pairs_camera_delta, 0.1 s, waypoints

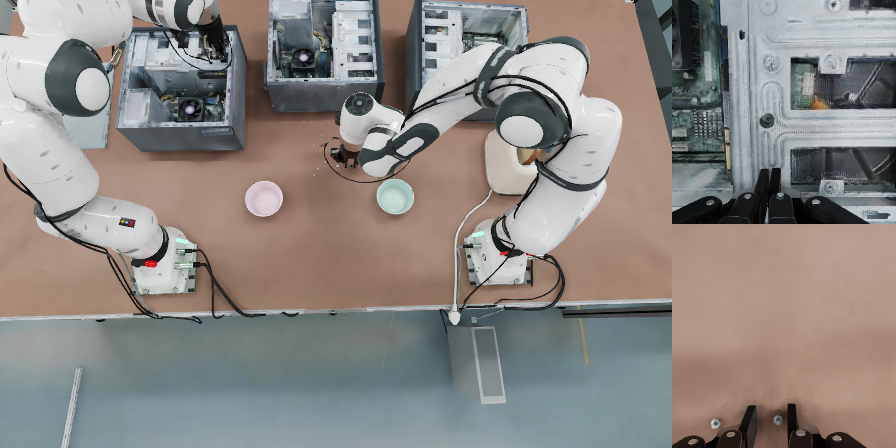R 48 -203 1228, -2 26 97, 100 6 0, 26. L -361 -530 1158, -1 26 97, -2 -97 26, 5. Camera 1144, 1 -26 -97

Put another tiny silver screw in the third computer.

R: position x=+4 y=+0 z=-2 rotation rx=+0.1 ry=+0.2 rz=-0.2 grip=+1 | L: position x=+0 y=+0 z=+1 rotation rx=-0.1 ry=-0.2 rz=-0.4 grip=-5
